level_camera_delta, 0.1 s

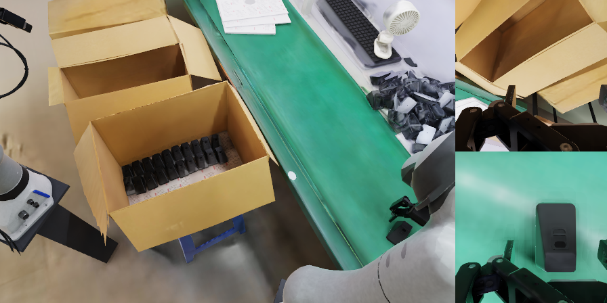R 543 938 232, -19 96 -21, -74 0 68, 88. L -574 565 699, 18 87 45, -92 -1 39, 87. Camera 962, 0 88 48, 100 0 0

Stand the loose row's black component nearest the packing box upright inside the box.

R500502500500500500460
